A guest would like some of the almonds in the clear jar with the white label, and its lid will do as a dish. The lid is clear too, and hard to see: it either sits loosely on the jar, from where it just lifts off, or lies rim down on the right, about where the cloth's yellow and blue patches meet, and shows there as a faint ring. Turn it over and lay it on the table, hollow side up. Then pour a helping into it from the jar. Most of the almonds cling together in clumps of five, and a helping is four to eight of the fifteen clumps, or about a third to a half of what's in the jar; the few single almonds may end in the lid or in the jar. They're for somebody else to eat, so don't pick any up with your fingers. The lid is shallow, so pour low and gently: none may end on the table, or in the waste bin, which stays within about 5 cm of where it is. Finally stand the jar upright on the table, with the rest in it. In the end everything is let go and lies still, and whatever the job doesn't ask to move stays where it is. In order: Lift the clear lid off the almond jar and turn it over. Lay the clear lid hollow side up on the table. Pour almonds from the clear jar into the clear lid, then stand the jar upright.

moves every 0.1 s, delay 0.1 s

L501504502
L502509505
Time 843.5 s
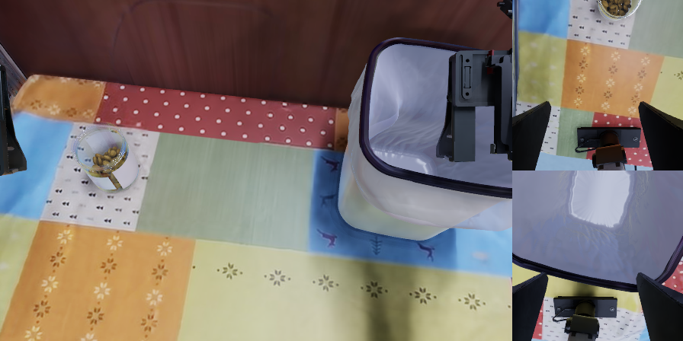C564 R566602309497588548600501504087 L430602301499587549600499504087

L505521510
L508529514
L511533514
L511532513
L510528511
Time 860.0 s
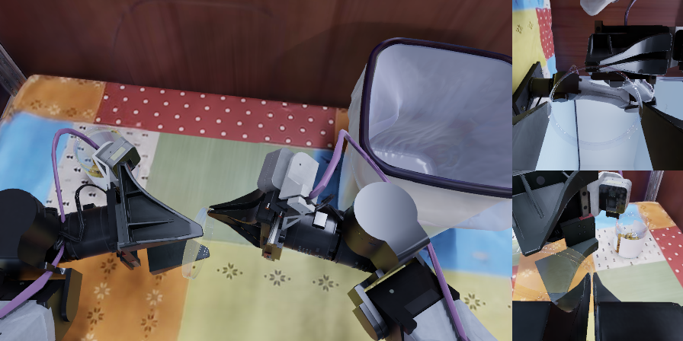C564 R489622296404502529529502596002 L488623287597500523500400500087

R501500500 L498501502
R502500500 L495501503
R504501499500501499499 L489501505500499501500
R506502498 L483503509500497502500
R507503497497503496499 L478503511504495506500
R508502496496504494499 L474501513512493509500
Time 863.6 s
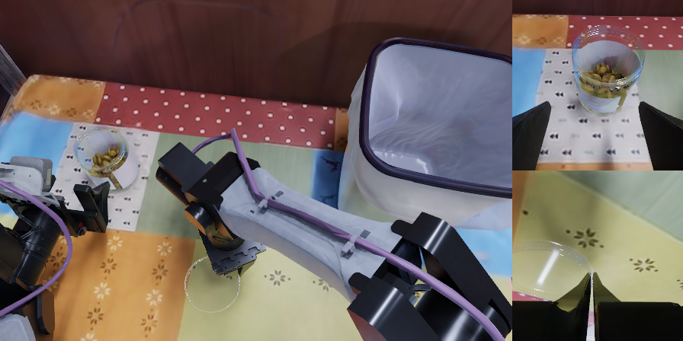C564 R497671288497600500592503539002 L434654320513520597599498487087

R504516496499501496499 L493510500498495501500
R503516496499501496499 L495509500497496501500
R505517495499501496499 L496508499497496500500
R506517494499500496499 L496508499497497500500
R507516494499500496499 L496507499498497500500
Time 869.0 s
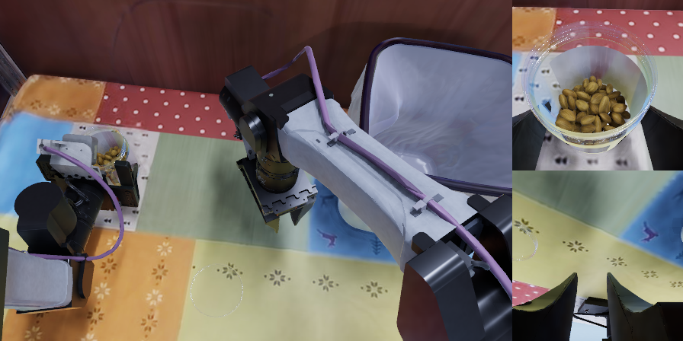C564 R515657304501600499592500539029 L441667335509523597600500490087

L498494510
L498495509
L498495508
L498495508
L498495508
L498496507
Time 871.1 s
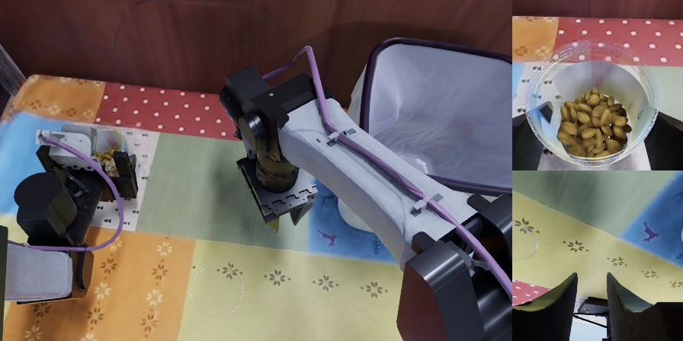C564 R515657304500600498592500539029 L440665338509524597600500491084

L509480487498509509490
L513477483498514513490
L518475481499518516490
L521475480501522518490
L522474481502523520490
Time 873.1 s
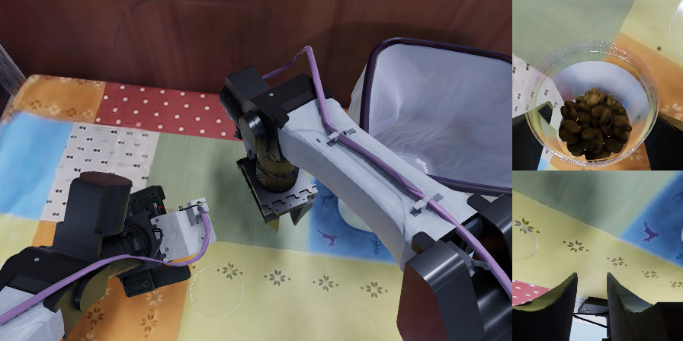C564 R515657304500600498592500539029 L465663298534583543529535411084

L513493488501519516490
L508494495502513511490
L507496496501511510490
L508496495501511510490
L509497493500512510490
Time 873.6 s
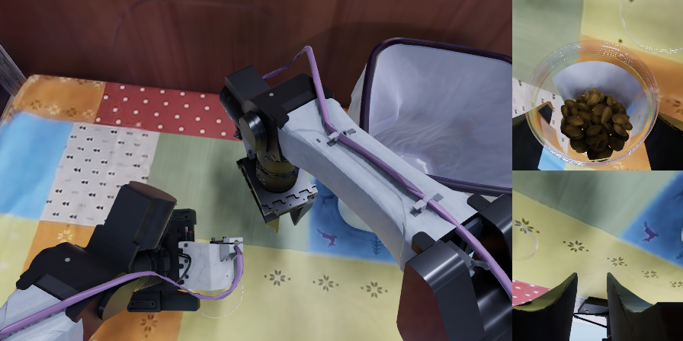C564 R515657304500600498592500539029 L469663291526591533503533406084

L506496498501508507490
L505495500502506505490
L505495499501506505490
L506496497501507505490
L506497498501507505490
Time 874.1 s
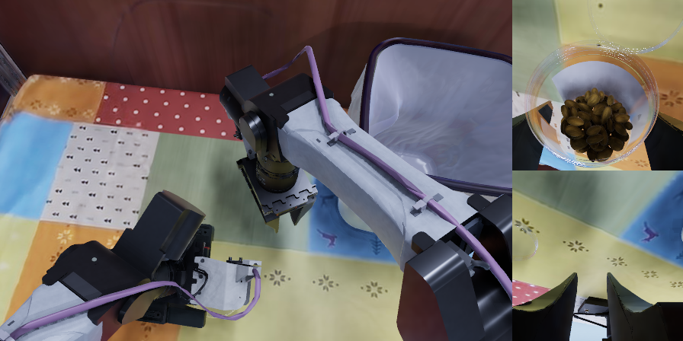C564 R515657304500600498592500539029 L472664287520594526490529405084

L505496499501505504490
L504496500501505503490
L505496500501505503490
L504496500501504502490
L503496502502503501490
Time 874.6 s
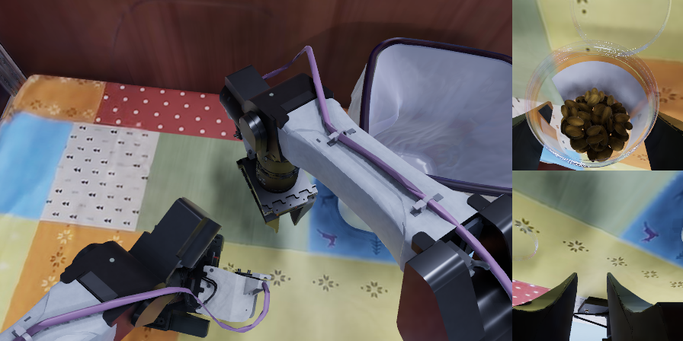C564 R515657304500600498592500539029 L473664285516596523483526405084

L502495504
L502495504
L502495503
L502495503
L502496503
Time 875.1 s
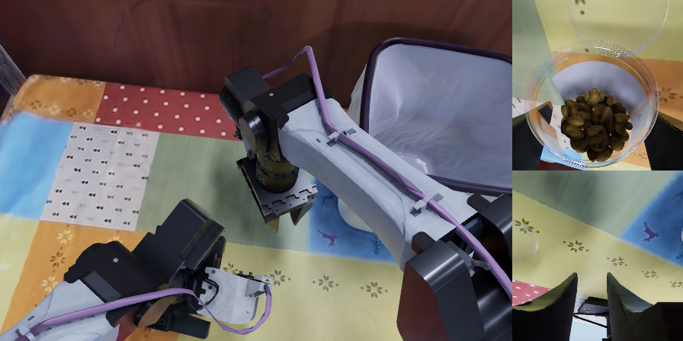C564 R515657304500600498592500539029 L473664285515596523481526405084

L502496502
L501497501
L501498501
hold
hold
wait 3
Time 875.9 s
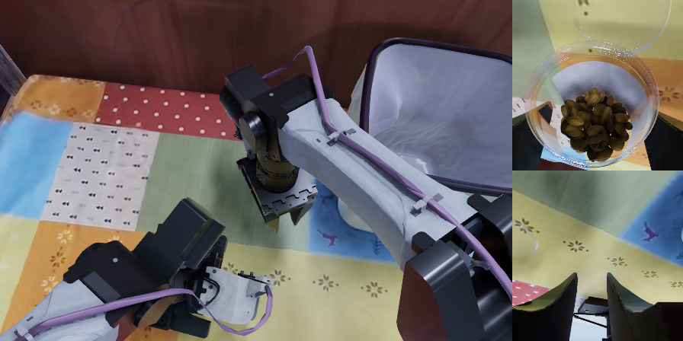C564 R515657304500600498592500539029 L474663286516596524480527406084

hold
hold
L498502501501500503490
L497505501502500507490
L493510502504500513490
L490515503505499518490
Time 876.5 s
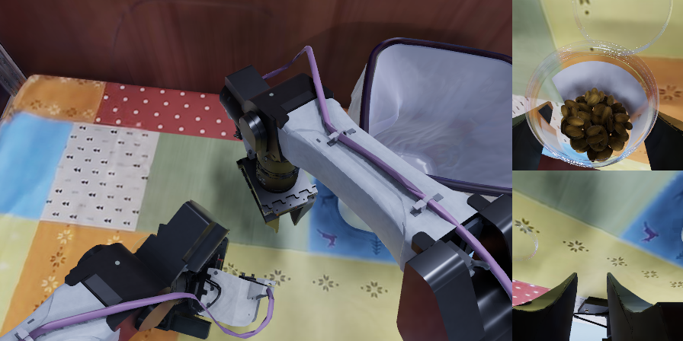C564 R515657304500600498592500539029 L474663286513596526478529407084

L489514502503497516490
L488512501504496517490
L490510500505496519490
L493508499505496520490
L494504500506495520490
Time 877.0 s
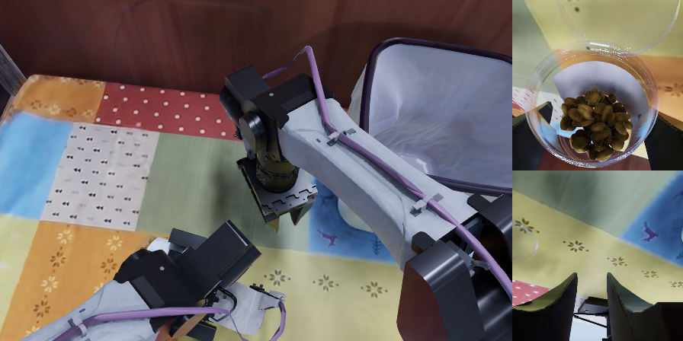C564 R515657304500600498592500539029 L473666286495595531469528409084

L495500502507495517490
L495499502507495515490
L494500501505495512490
L494501501504496511490
L494502500504496510490
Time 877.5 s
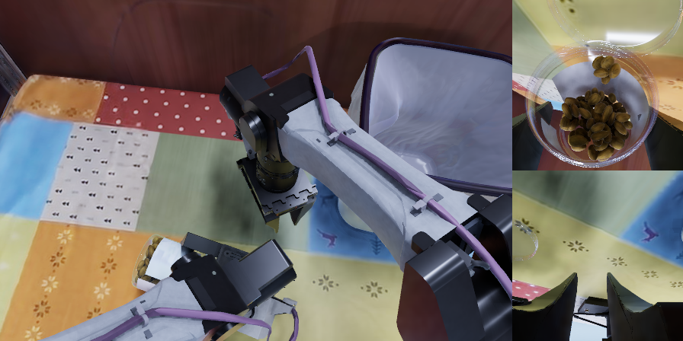C564 R515657304500600498592500539029 L474666286478590537466528410084

L494502499503497510490
L495502499503497509490
L495502500503497508490
L495503500503498507490
L494503499502498508490
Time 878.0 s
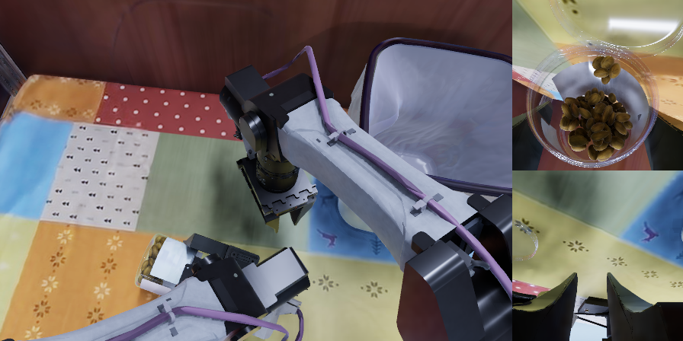C564 R515657304500600498592500539029 L475665286472587540465529411084

L494503499502498508490
L494503499502498508490
L494503499502498507490
L494503499502498508490
L495503499502498508490
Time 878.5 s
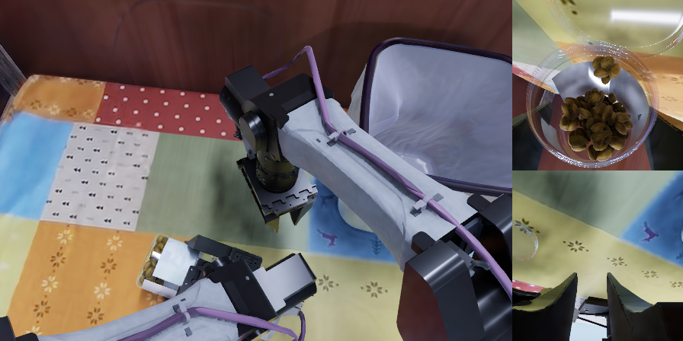C564 R515657304500600498592500539029 L476665286468585541463529411084

L495503499502498508490
L494503499502498507490
L494503500501498506490
L494503499501498506490
L494503499501498505490
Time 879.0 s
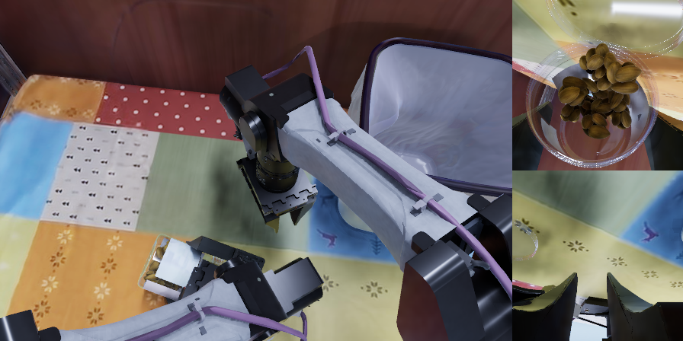C564 R515657304500600498592500539029 L476665286464583542462528412084

L494503499501499504490
L496502500
L497502499
L497502498
L498502498
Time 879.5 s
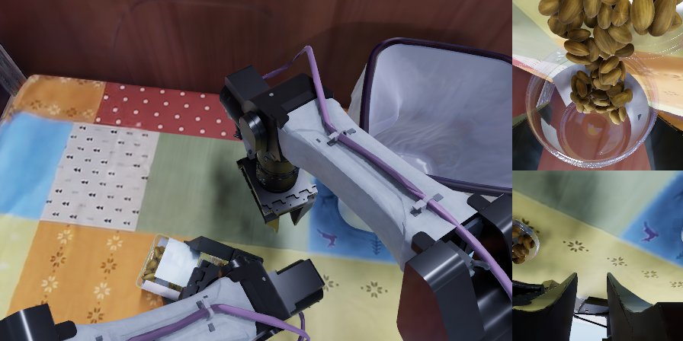C564 R515657304500600498592500539029 L475665286461582543463528412084

L498502498
L498502498
L498502499
L498501499
L498501498
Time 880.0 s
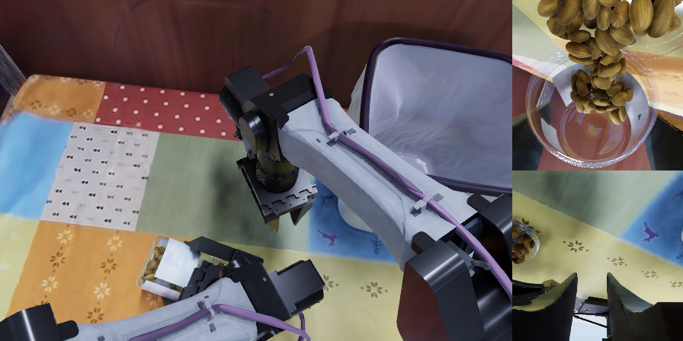C564 R515657304500600498592500539029 L475666286461582543463528412084

L498501499
L498501499
hold
hold
hold
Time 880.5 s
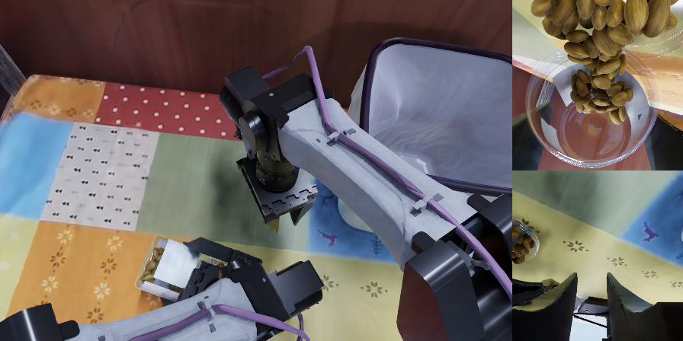C564 R515657304500600498592500539029 L475666286460581542462528412084

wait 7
L501501500499500498490
L501501499498500496490
L502502499497500492490
L502503498495500487490
L502503498494500484490
L503503498493501482490
L502502500493502483490
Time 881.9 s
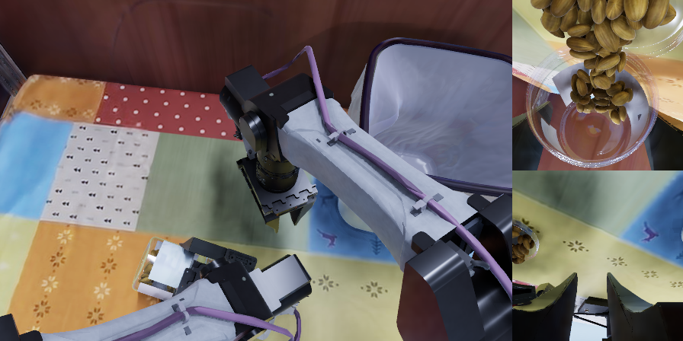C564 R515657304500600498592500539029 L474667285468586540466529410084

L502501501493502484490
L501500501495502487490
L500500502496503489490
L500499503497503490490
L500498503497502490490
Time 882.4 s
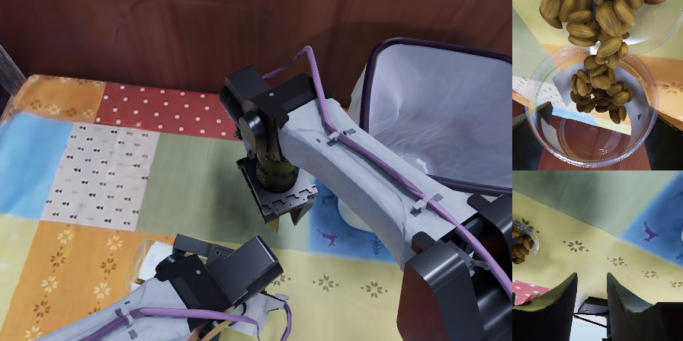C564 R515657304500600498592500539029 L471668285482592534471528408084

L502496503497502488490
L504495504497502486490
L506493504497502484490
L507493503497503484490
L507491502496503482490
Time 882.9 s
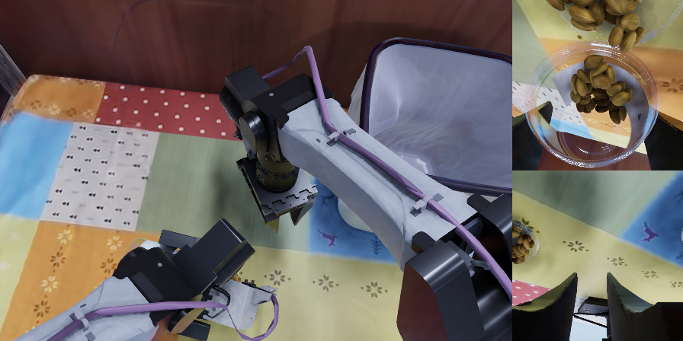C564 R515657304500600498592500539029 L469667286493595530476527407084

L508489502496503480490
L507487503496503477490
L507486503495503475490
L505486508498500475490
L505487512501497476490
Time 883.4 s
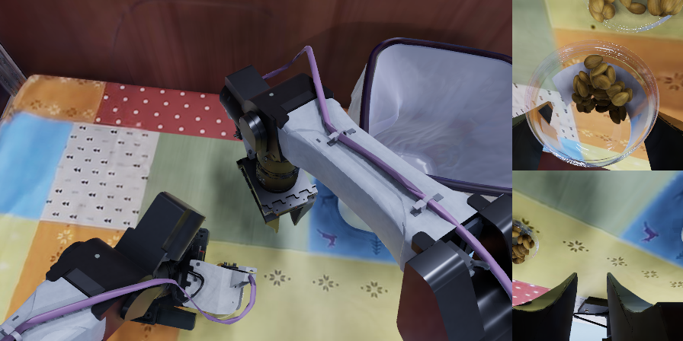C564 R515657304500600498592500539029 L467664288514596526486528405084

L504487517505493477490
L502487521508490478490
L499486523508488479490
L497486523508486479490
L497486523508485479490
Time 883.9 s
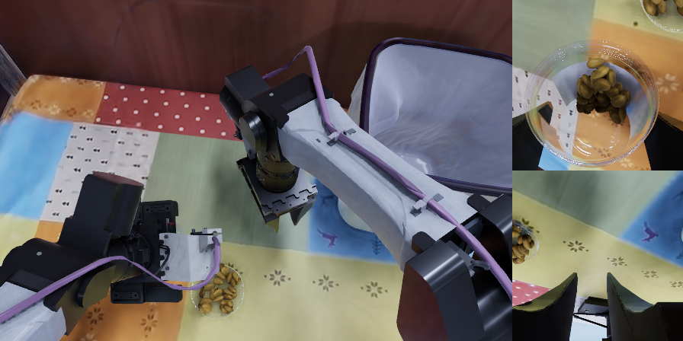C564 R515657304500600498592500539029 L463661296531588537509536407084

L497486523508485478490
L497485523508484478490
L497485523509484478490
L497487523509484478490
L495490522508484478490
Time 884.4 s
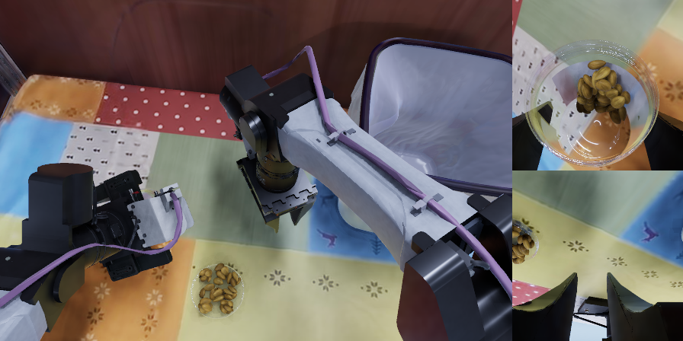C564 R515657304500600498592500539029 L458659306537574556540542418084

L495493522507484478490
L494496521506484478490
L494499520505484478490
L493501520504484478490
L493500521505484479490
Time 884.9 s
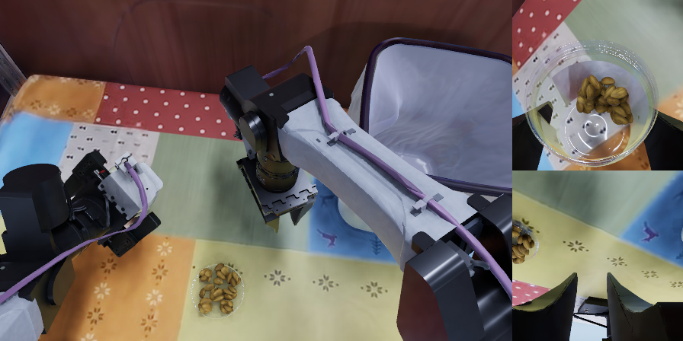C564 R515657304500600498592500539029 L452658316536556575567540438084

L492501521505484479490
L491502520505483479490
L489502521504482479490
L487504521504481479490
L485505522504481479490
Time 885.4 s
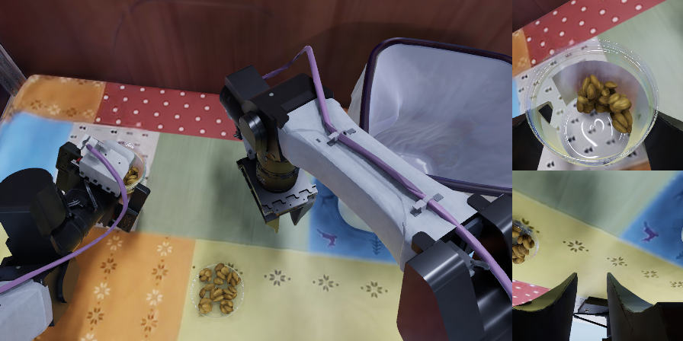C564 R515657304500600498592500539029 L448659326529538588587528459084

L484507521504481479490
L484507519504482481490
L487505515503485485490
L488504513502488487490
L490502512503490490490
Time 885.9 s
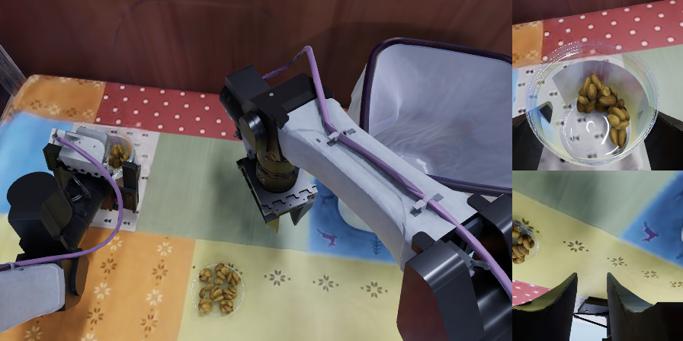C564 R515657304500600498592500539029 L444662333517527595597510479084

L491500512504491491490
L492498511504493493490
L494499509503495495490
L496500509503496497490
L496499508503497498490
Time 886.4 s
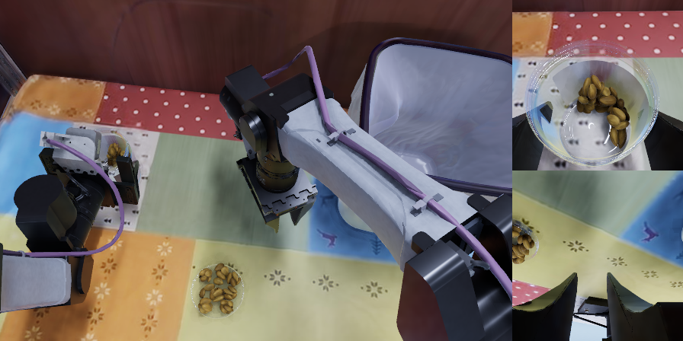C564 R515657304500600498592500539029 L442665335510525596599502489084

L497500507503498498490
L498501506
L498501505
L499501504
L499501503
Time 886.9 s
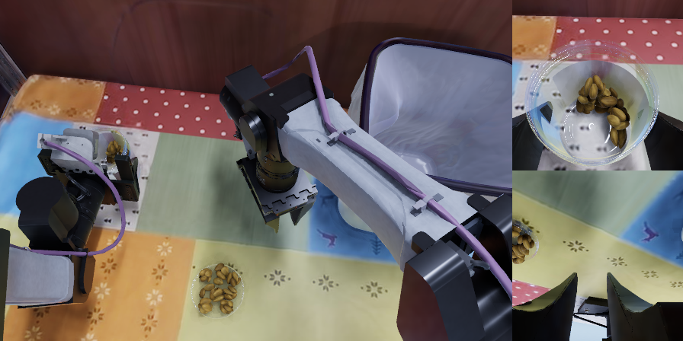C564 R515657304500600498592500539029 L441665336509522597600501491084

L499501504
L499501503
L499501503
L499501503
L499501503
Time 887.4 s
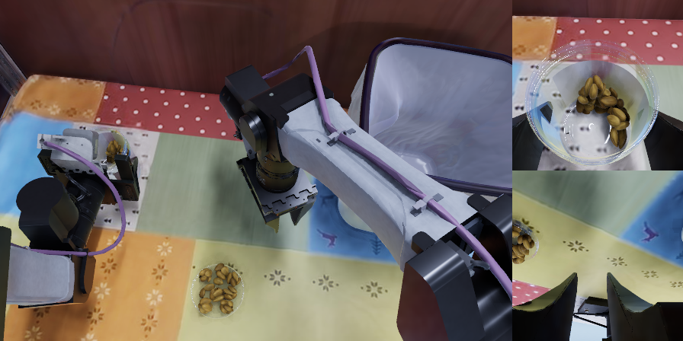C564 R515657304500600498592500539029 L441665337509521597600500491084

L499501502
hold
hold
hold
L499501500499500500514
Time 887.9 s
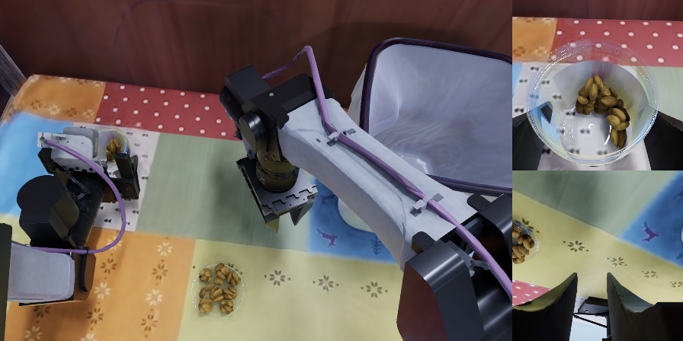C564 R515657304500600498592500539029 L441665337509521597600500491084

L499501500499500500505
hold
L500493502
L500491502503501501500
L500491502503501501500
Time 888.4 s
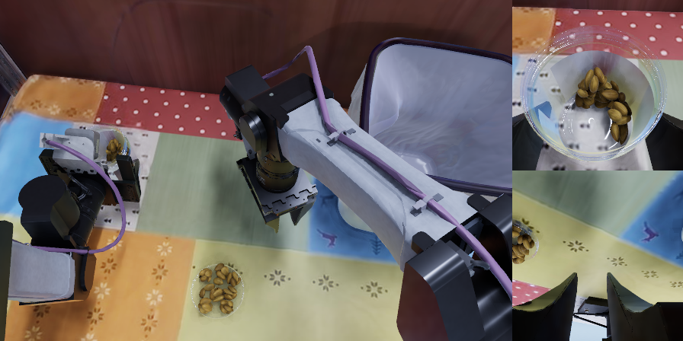C564 R515657304500600498592500539029 L441668337509525597600500491086

L500491501
L500491500
L499491495
L498490490
L497488481
L498489475
L499483469
L501480466
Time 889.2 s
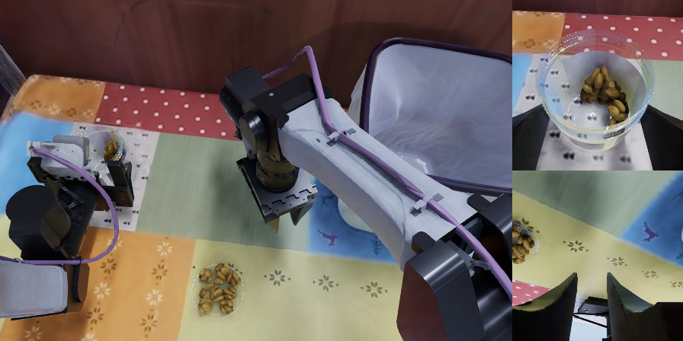C564 R515657304500600498592500539029 L438664332507522597600500493087

L502470466
L504464468502503501500
L504469475502503501500
L505477481503503501500
L504493488
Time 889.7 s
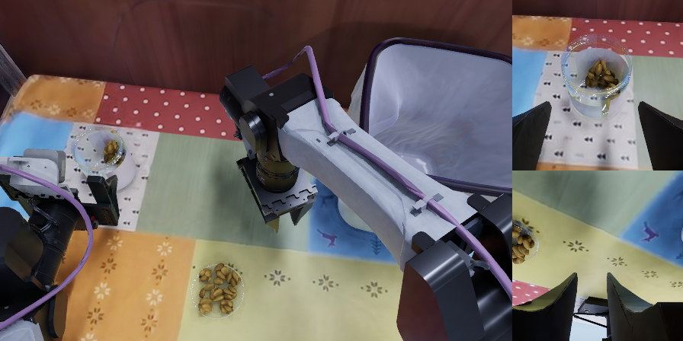C564 R515657304500600498592500539029 L438650320506522597600500494087

L504500493
L504507494498502501500
L504508495498502501500
L504507495
L504506495
